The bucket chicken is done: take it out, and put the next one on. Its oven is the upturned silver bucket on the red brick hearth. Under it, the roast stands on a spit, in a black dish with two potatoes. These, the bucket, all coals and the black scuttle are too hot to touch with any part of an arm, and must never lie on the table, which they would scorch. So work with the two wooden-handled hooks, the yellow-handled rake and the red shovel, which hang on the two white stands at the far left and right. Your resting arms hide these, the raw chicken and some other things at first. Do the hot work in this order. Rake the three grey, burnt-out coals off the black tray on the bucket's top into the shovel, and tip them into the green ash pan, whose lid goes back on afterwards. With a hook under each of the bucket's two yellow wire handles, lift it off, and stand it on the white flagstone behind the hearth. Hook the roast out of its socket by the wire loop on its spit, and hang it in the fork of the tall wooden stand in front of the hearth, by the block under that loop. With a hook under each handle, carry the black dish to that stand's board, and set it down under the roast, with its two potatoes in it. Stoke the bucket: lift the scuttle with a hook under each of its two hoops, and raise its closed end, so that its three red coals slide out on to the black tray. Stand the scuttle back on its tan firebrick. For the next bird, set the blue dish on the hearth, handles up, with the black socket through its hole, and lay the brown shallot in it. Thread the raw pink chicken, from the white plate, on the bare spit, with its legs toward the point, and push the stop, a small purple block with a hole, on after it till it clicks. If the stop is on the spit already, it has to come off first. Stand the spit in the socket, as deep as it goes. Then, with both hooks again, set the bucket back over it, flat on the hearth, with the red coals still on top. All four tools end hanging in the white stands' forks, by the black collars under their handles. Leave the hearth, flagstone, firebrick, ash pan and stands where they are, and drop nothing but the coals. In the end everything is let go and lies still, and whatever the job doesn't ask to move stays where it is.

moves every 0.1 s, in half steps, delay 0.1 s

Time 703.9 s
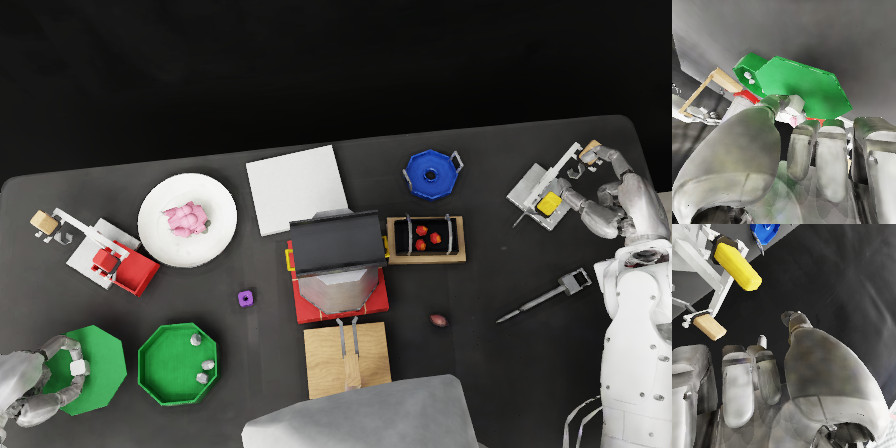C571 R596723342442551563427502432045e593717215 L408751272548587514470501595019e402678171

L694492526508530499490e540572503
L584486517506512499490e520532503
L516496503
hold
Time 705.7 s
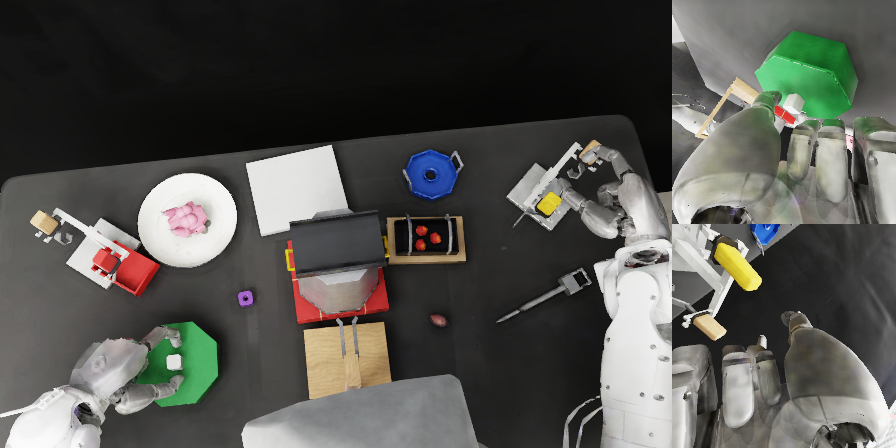C571 R596723342442551563427502431045e593717215 L438756275550586509485498599044e408690172

hold
L495460507
L487422514
L468418531
L454428543
L448428552
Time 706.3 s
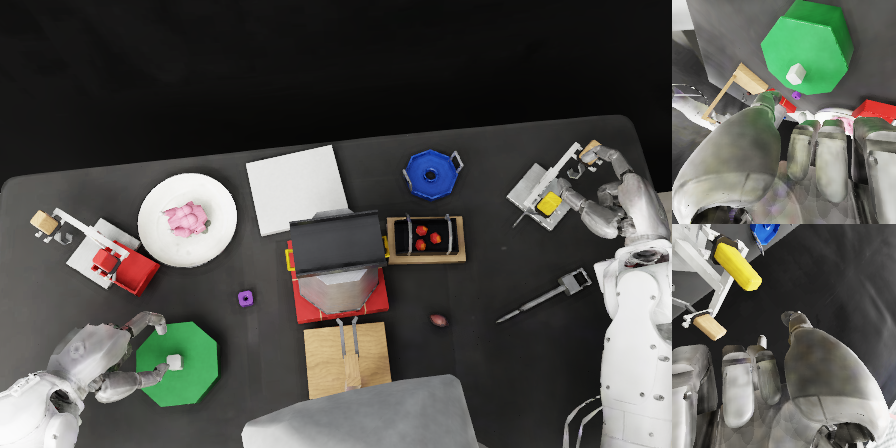C571 R596723342442551563427502431045e593717215 L432740281550586509485499599044e405686174

L450428552
L472458530
L492488509
hold
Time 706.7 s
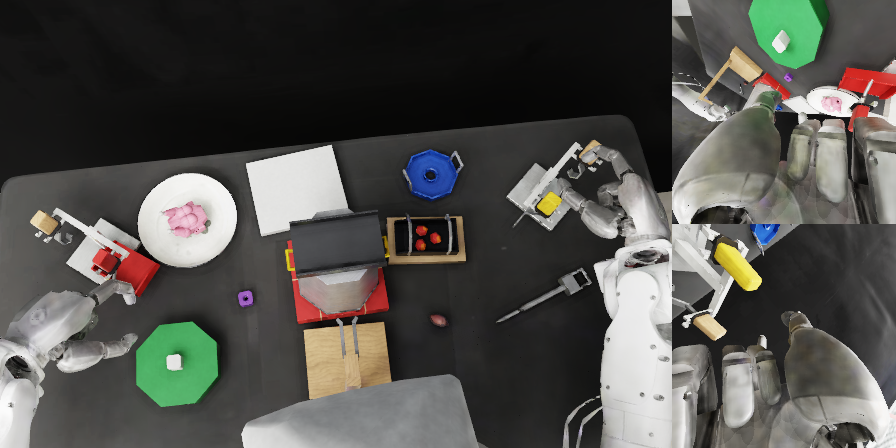C571 R596723342442551563427502431045e593717215 L426731287550586509485498599044e402684179

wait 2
L487498514504492499500e504506503
L452494554514470492500e510524514
L411490602523444486500e519542532
L380486627526428480500e523554553
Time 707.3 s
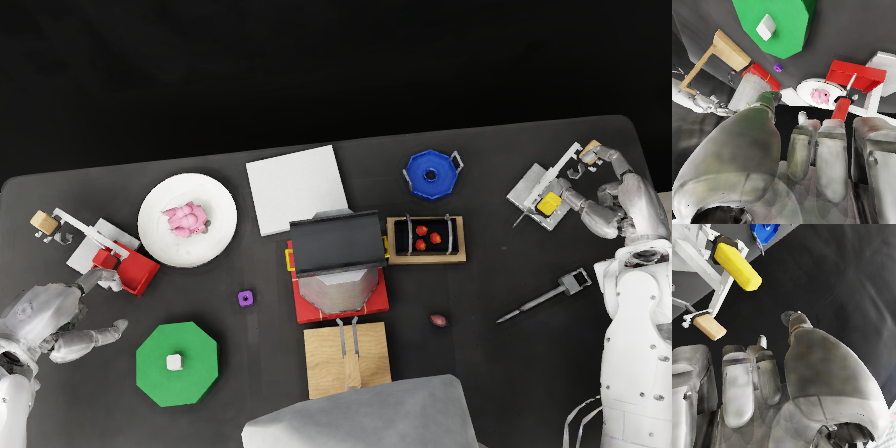C571 R596723342442551563427502431045e593717215 L418730295551583523470493595044e403687182

L369486631525418474500e528554570
L375490620520418469500e531548580
L397498602514428468500e530536582
L428500577509446471500e524524571
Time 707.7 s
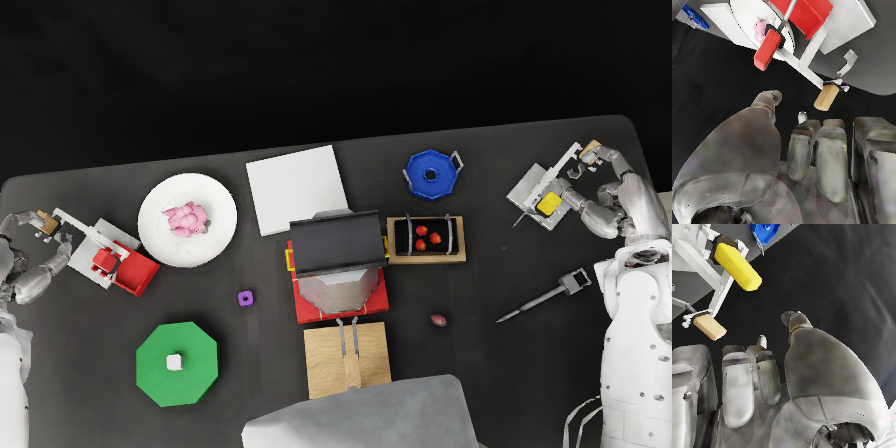C571 R596723342442551563427502431045e593717215 L389729323538566565417494555044e409698196

L461500546505468481500e516512546
L487500518503488492500e507504517
hold
hold
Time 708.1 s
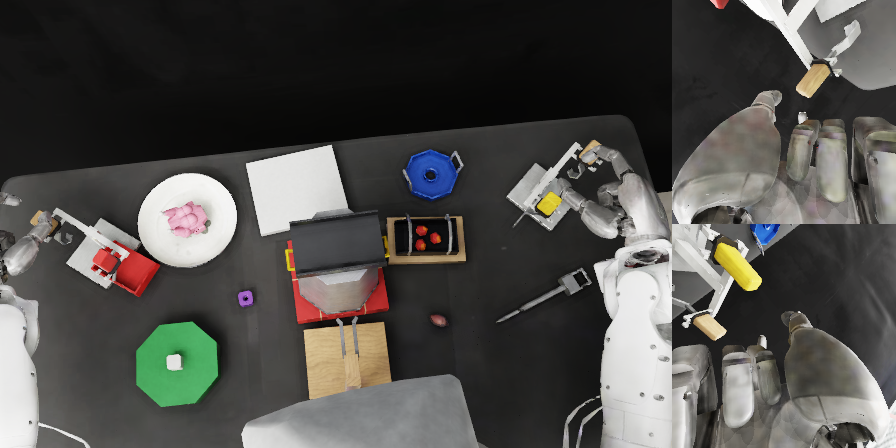C571 R596723342442551563427502431045e593717216 L385729329534561572410500543044e412700204

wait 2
R496502511e508496510
R493510537496496501500e537484535
R505518564492494499500e567464560
R537524576489498492500e585446574
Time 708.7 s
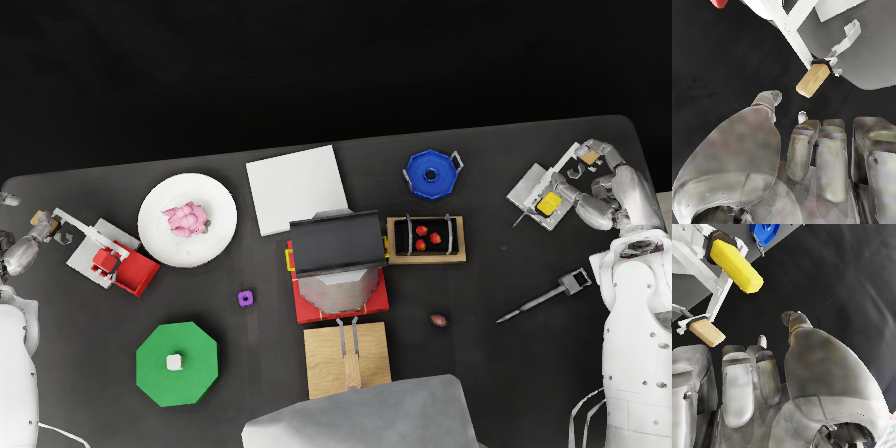C571 R595726349440553560429499429045e600713222 L385729329534561572410500543044e412700204

R575524568488506488500e583434569
R599516552490512486500e570436553
R580506530494512489500e545454532
R536496512499506496500e518480511
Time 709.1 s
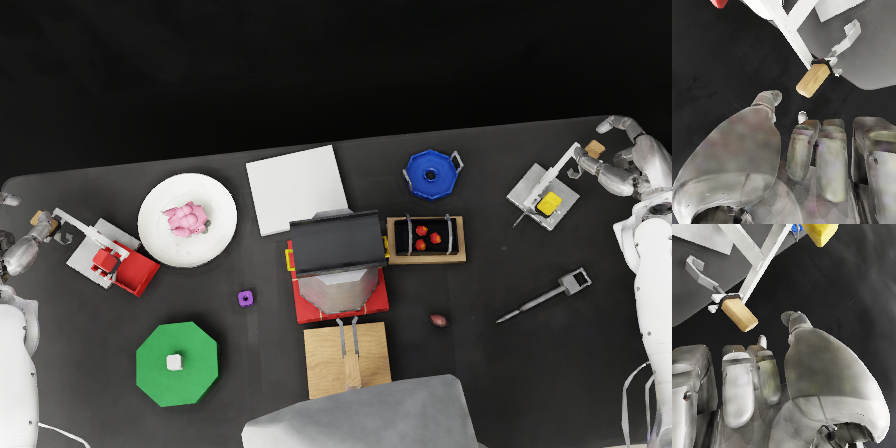C571 R611730360448562559425500434045e613703232 L385729329534561572410500543044e412700204

R508498501
hold
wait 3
R500508502 L502508500
R500518502 L502518500
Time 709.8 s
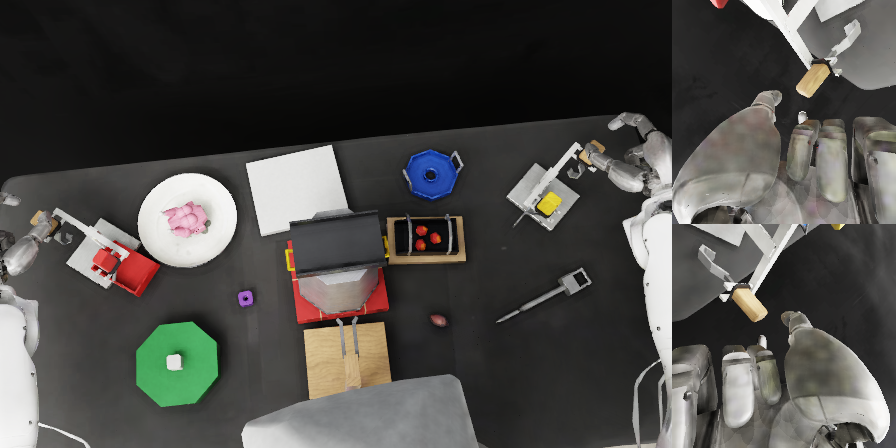C571 R612731360448562559424500434045e615701234 L385730329534561572410500543044e412700204

R498522500 L502522500500498502500
R498520500 L502522500
R500520500 L502522500
R500520500500498498500 L502520500
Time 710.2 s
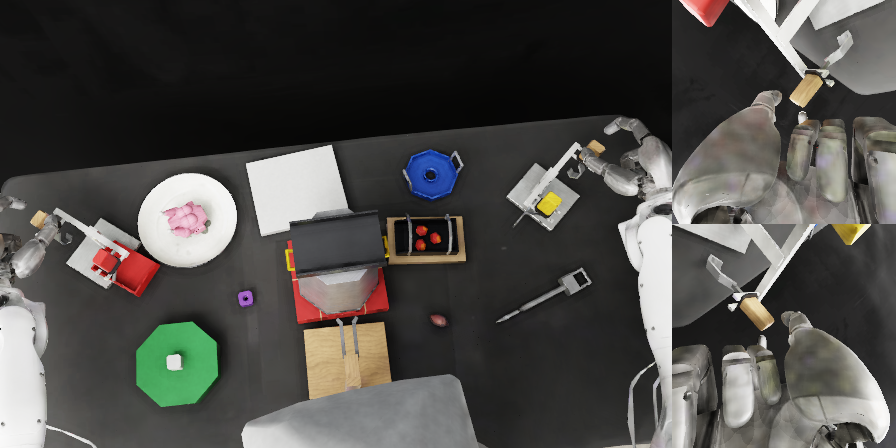C571 R612735360448562559425500434045e614702234 L385735329533561572409499542044e413701205

R500520500 L500518500
R500520500 L500518500
R498520500 L500520500
R498520502 L500520500
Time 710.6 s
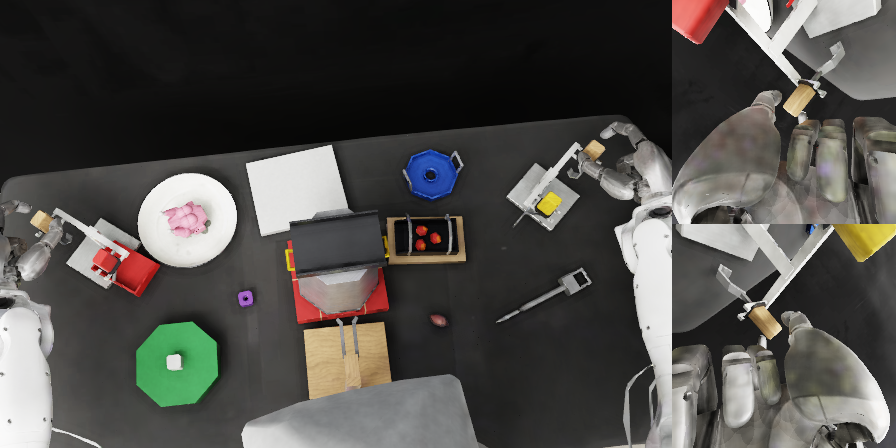C571 R612739360448562559425500434045e613702235 L385738329533561572409499542044e414702205

R500510502500500500460 L500510500500500500460
R500502500500500500460 L500502500500500500460
R500500500500500500480 L500500500500500500481
R500500500498500500487 L500500500500500500488
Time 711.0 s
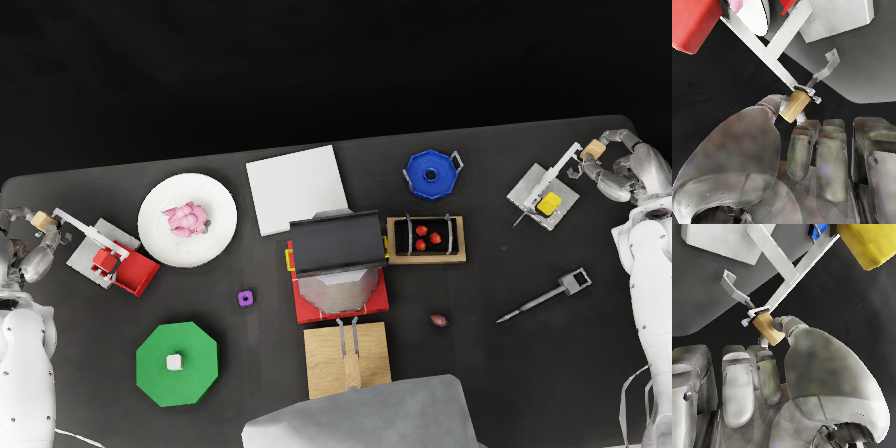C571 R612741360448562559425500434015e612703235 L385740329533561572409499542015e415703206

R500500500498500500487 L500500500500500500488
R500500500500500500487 L500500500500500500488
R502492498 L498490498
R503482496 L499482496
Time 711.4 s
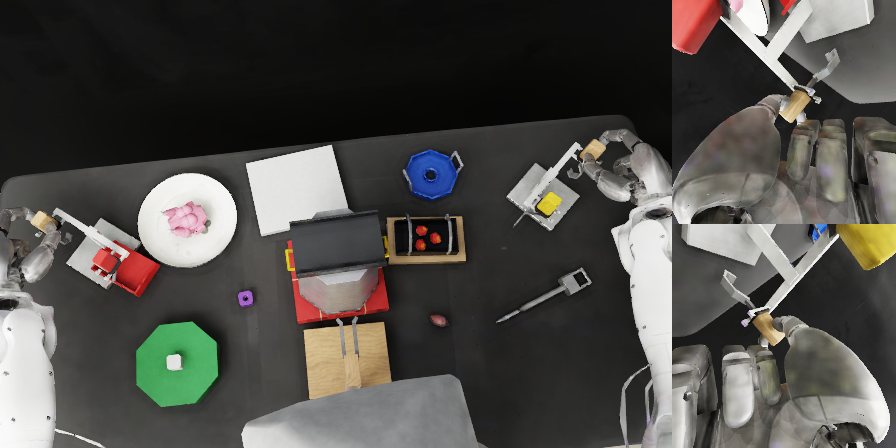C571 R612740360448562559425500434015e612703235 L385740329533561572409499542015e414702205

R510488492 L492488488
R517498487 L489496482
R517500483 L487498480
R517498483 L487498480
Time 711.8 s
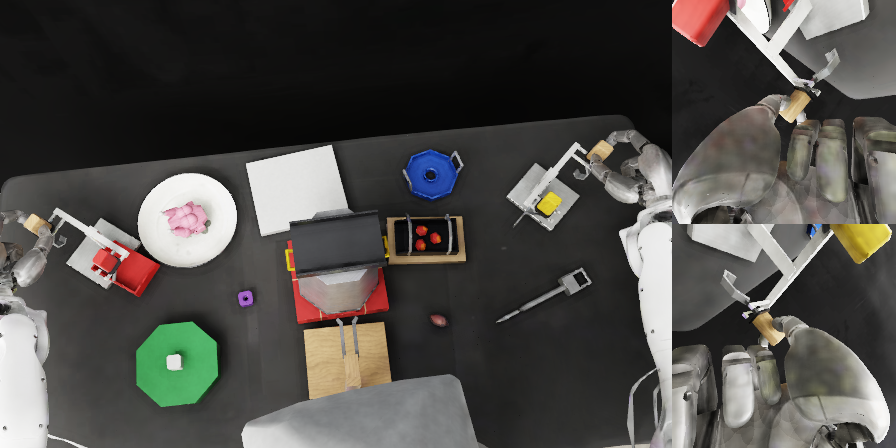C571 R614738358448562559425500434015e614702233 L384738326533561572409499542015e413702203

R519494483 L487494480
R519490483 L487490480
R510494490 L492494486
R524470478 L481470470
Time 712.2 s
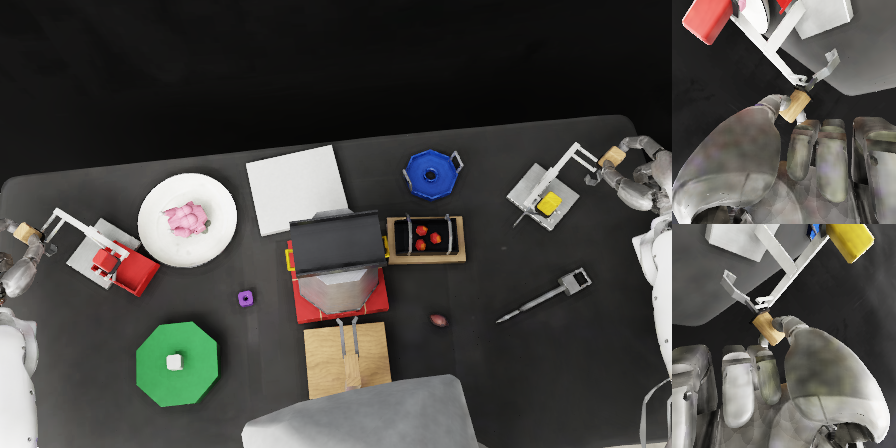C571 R618737355448562559425500434015e617701229 L381737322533561572409499542015e411700198

R543442461 L468442450
R540424466 L471422456
R524414478 L484412473
R510446490 L494446489
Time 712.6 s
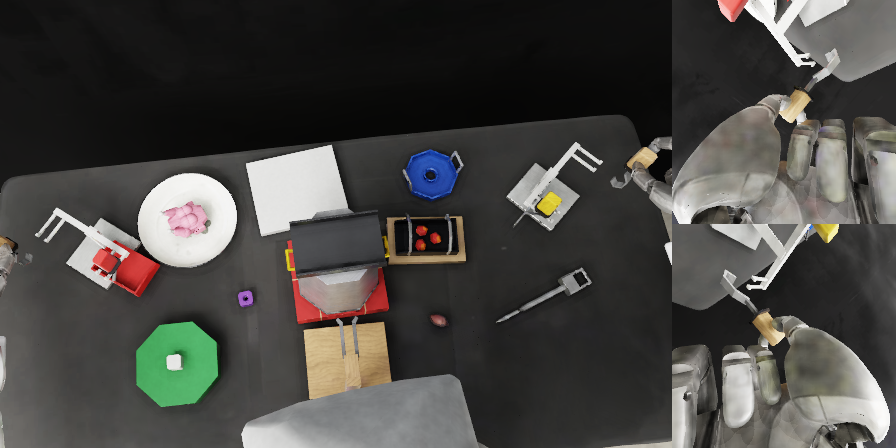C571 R625723349448562559425500434015e622697223 L376723315533561572409499542015e407695191

R503488496 L499488496
hold
hold
hold
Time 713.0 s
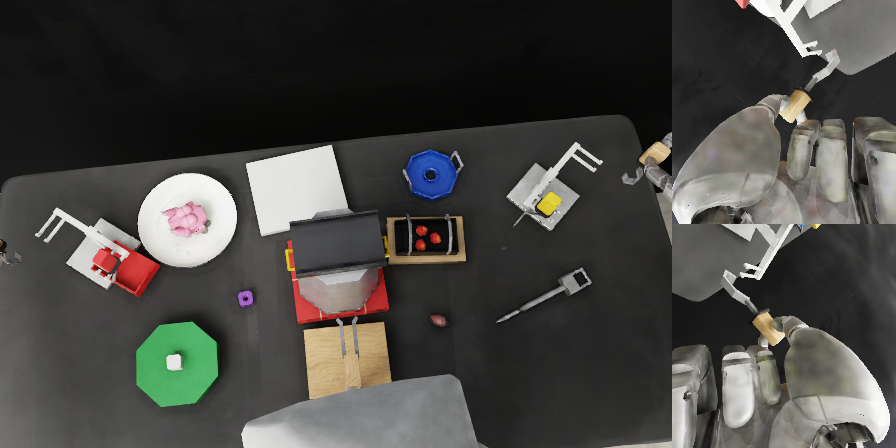C571 R626719349448562559425500434015e624695222 L376719314533561572409499542015e405693189

L513498506500502500490e500500502
L555494522500512500490e498498510
L609486539502526500490e497498520
L656478548502538498490e495496528
L692474542502546498490e494492533
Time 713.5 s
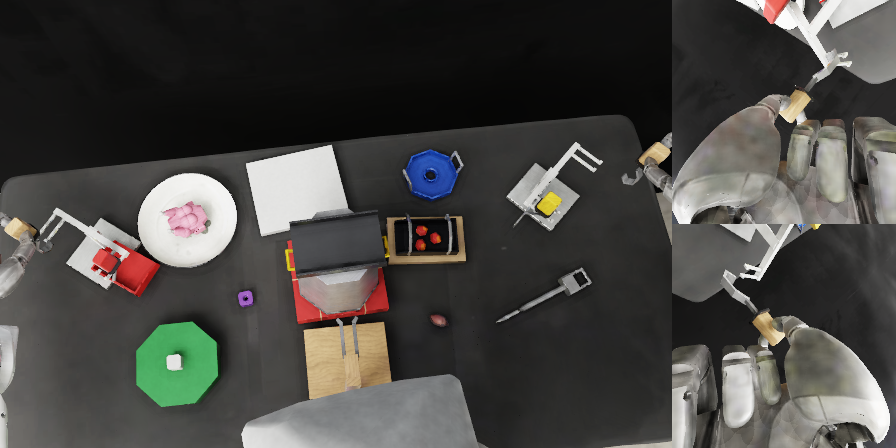C571 R626719349448562559425500434015e624695222 L393717319543561567416499554015e405692192

L713472525502552500490e494490535
L723472505502554500490e493488537
L717476481502554500490e491484537
L700480460500552502490e492484533
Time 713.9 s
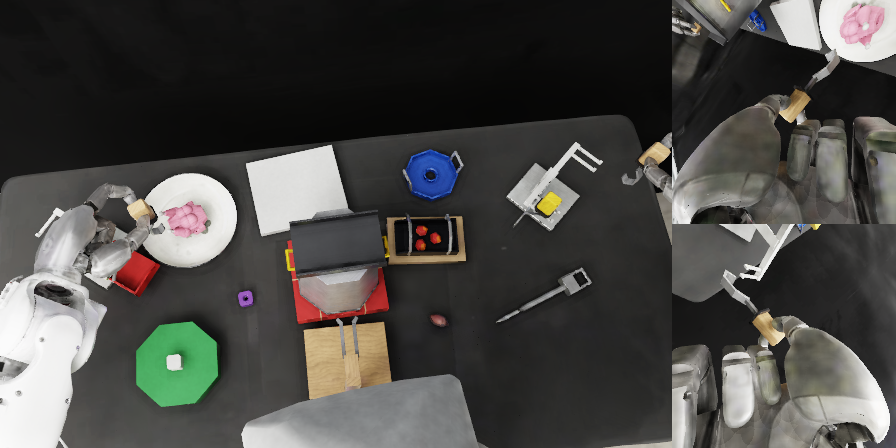C571 R626719348448562559425500434015e624695222 L439712323565560547443499582015e404690199

L672486445498546502490e493484529
L638490443498538502490e494486523
L598494450498528502490e497488518
L556496469498518500490e498492510
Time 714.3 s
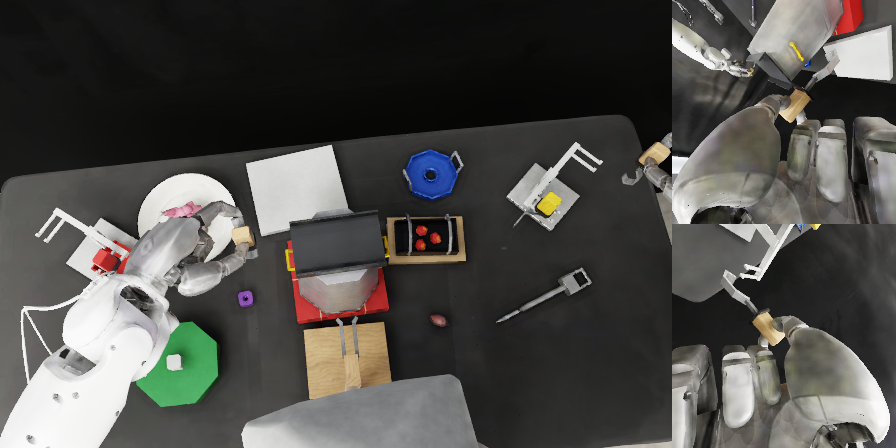C571 R626719348448562559425500434015e624695222 L473710312576561523471500596015e402687205

L518500489500506500490e499496504
hold
hold
hold
